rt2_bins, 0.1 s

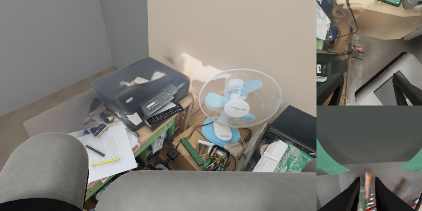R 130 -557 19, 22 4 -97, 66 -74 12, 20. L 344 5 8, 39 -31 -87, -64 -77 -1, 66. Base. Camera 58 59 769, 68 -1 -73, 1 -100 2

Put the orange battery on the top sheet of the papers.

0 128 128 128 128 128 128 200 128 128 128 128 128 128 67 128 128 128
